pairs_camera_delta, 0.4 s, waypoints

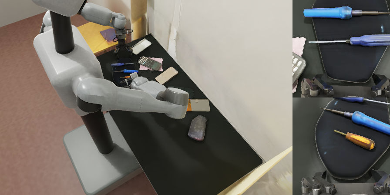R -114 -73 1547, -28 -1 96, 88 -40 25, 89. L -158 -278 1668, 10 80 59, -100 9 5, 89. Camera 1286, 0 -53 -85

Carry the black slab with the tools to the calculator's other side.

R: position x=+10 y=-5 z=-40 rotation rx=-0.1 ry=+0.0 rz=-0.1 grip=+1 | L: position x=+0 y=-40 z=-17 rotation rx=+0.8 ry=-0.3 rz=-0.4
